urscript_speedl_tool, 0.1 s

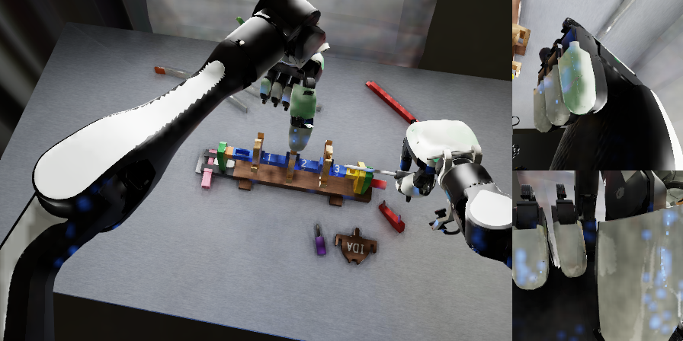R 257 652 278, -49 86 15, -25 2 -97, 13, tips 39 92 66, 42 56 74, 24 77 -1, 40 74 -13, 55 71 -26. L 67 603 344, 24 74 -63, 13 62 78, 89, tips 13 -131 84, 17 -18 93, 15 -74 14, 32 -73 3, 49 -72 -7. Camera 750, 0 92 40, 100 0 0

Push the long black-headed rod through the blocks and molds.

speedl(in_tool([-0.011, 0.001, 0.013, 0.01, -0.03, 0.03]), a=5) # right
rq_move(255) # right
set_thumb([0.000, 0.000, 0.000]) # right
set_index([0.000, 0.000, 0.000]) # right
set_middle([0.000, 0.000, 0.000]) # right
set_ring([0.000, 0.000, 0.000]) # right
set_little([0.000, 0.000, 0.000]) # right
speedl(in_tool([0.000, 0.000, 0.000, 0.00, 0.00, 0.00]), a=5) # left
rq_move(0) # left
set_thumb([0.000, 0.000, 0.000]) # left
set_index([0.000, 0.000, 0.000]) # left
set_middle([0.000, 0.000, 0.000]) # left
set_ring([0.000, 0.000, 0.000]) # left
set_little([0.000, 0.000, 0.000]) # left
